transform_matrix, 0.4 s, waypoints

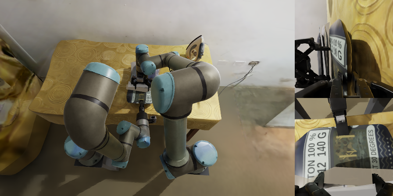R 442 31 60, -26 2 -96, 8 100 -1, 87. L 342 28 45, 95 12 -30, -31 1 -95, 21. Camera -145 -45 974, 49 3 -87, 6 -100 0
right matrix: -0.961 0.082 -0.265 0.442 0.080 0.997 0.016 0.031 0.265 -0.006 -0.964 0.060; gripper: 0.087
left matrix: 0.107 -0.306 0.946 0.342 -0.993 0.009 0.115 0.028 -0.044 -0.952 -0.303 0.045; gripper: 0.021

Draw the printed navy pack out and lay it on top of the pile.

right matrix: -0.961 0.081 -0.266 0.442 0.080 0.997 0.015 0.031 0.266 -0.007 -0.964 0.061
left matrix: 0.111 -0.304 0.946 0.315 -0.993 0.005 0.118 0.027 -0.041 -0.953 -0.302 0.045; gripper: 0.000
